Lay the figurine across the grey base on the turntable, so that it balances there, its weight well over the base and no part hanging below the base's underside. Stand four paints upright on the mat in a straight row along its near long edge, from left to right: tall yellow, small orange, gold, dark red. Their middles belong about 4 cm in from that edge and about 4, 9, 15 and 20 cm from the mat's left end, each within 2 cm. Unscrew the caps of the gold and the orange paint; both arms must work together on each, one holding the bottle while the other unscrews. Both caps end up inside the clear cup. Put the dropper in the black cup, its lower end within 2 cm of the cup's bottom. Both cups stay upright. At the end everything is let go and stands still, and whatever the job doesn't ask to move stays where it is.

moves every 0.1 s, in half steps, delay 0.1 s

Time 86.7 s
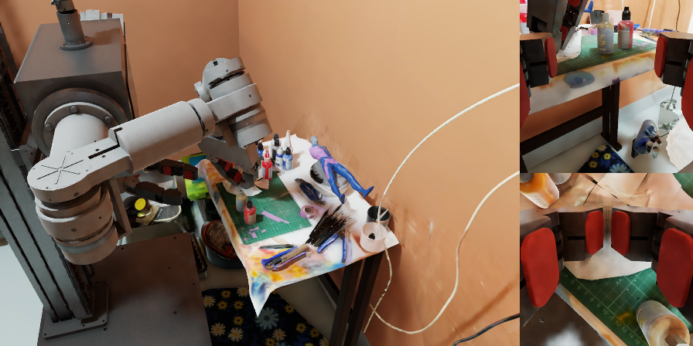C538 R483717513519591536589500454010e481580416 L437709498596509472472504404106e350671587

hold
hold
R500500500500500500507
hold
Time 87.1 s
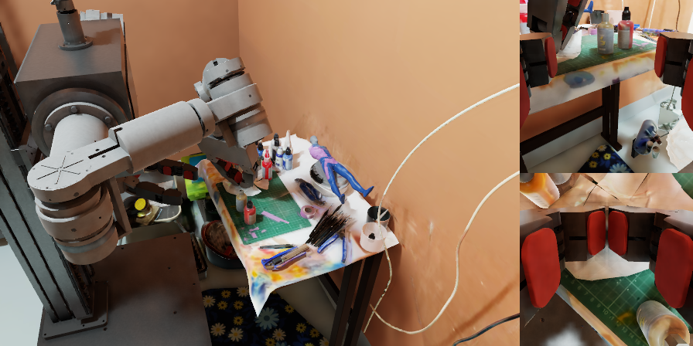C538 R483717513519591536589500454009e481580416 L437709498596509472472504404106e350671587

hold
R500500500500500500507
hold
hold
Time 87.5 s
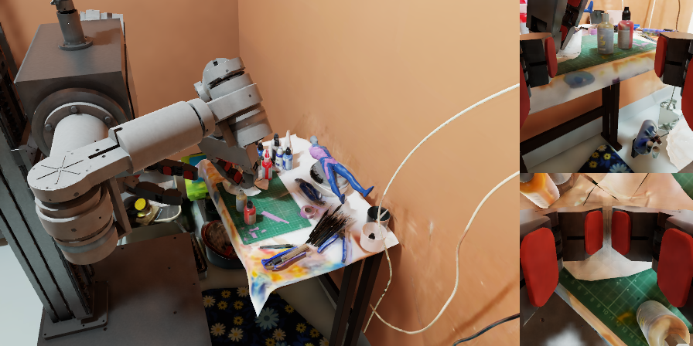C538 R483717513519591536589500454011e481580416 L437709498596509472472504404106e350671587

R500500500500500500507
hold
hold
R500500500500500500507
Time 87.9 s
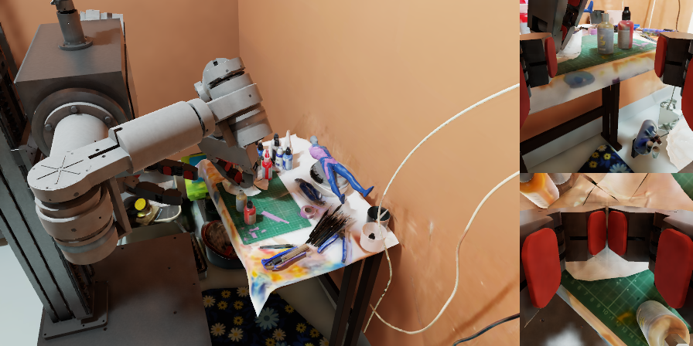C538 R483717513519591536589500454009e481580416 L437709498596509472472504404106e350671587

hold
R500500500500500500507
hold
hold
